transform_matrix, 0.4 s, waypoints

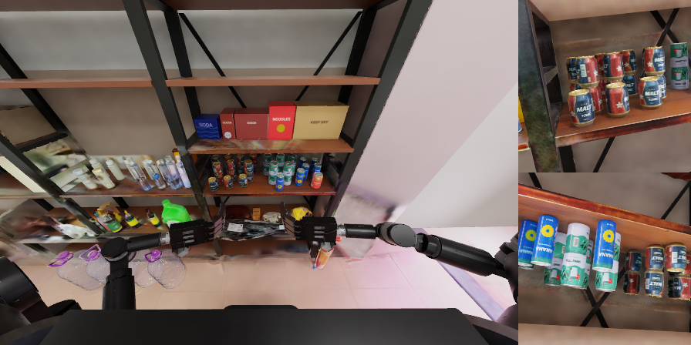R 482 -217 129, 95 -19 -25, -29 -85 -44, 114, tips -112 -40 144, -161 -173 131, -136 -196 131, -110 -215 123. L 471 287 123, 90 35 -24, 43 -79 43, 114, tips -111 41 144, -160 174 130, -136 197 129, -109 215 122. Base. Camera 37 1 720, 81 0 -58, 0 -100 -1
right matrix: 0.129 -0.288 0.949 0.482 -0.491 -0.850 -0.191 -0.217 0.862 -0.441 -0.251 0.129; gripper: 0.114; thumb: -0.112 -0.040 0.144; index: -0.161 -0.173 0.131; middle: -0.136 -0.196 0.131; ring: -0.110 -0.215 0.123
left matrix: 0.040 0.425 0.904 0.471 0.495 -0.794 0.352 0.287 0.868 0.434 -0.242 0.123; gripper: 0.114; thumb: -0.111 0.041 0.144; index: -0.160 0.174 0.130; middle: -0.136 0.197 0.129; ring: -0.109 0.215 0.122
base: 0.000 0.000 0.000

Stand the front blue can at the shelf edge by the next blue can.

right matrix: 0.129 -0.288 0.949 0.482 -0.491 -0.850 -0.191 -0.217 0.861 -0.442 -0.251 0.129; middle: -0.136 -0.195 0.131
left matrix: 0.042 0.425 0.904 0.472 0.496 -0.794 0.351 0.287 0.867 0.434 -0.244 0.123; thumb: -0.112 0.041 0.144; middle: -0.135 0.196 0.130
base: 0.020 0.000 0.001
